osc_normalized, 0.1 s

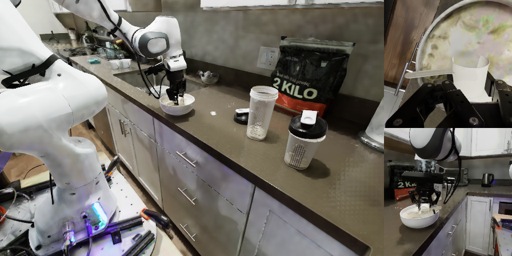R 469 177 61, 12 -1 -99, 90 42 10, 45. Camera -23 -491 408, 56 66 -50, 76 -65 0

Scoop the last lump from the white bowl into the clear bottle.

[0.000, -0.001, 0.036, 0.000, 0.000, 0.000, 0.89]
